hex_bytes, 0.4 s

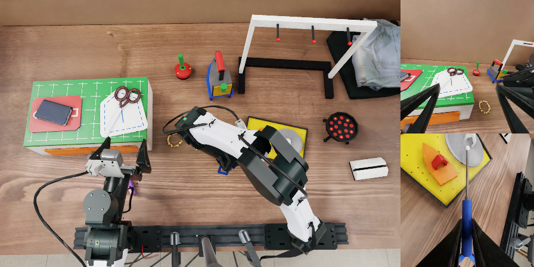R 118 850 198, 61 78 -11, 42 -45 -79, 16. L -193 708 212, 11 6 99, 99 -13 -11, 95. Camera 903, 0 95 32, 100 0 0

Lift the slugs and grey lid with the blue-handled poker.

82880782E8027F0824FFF800800800800800800000
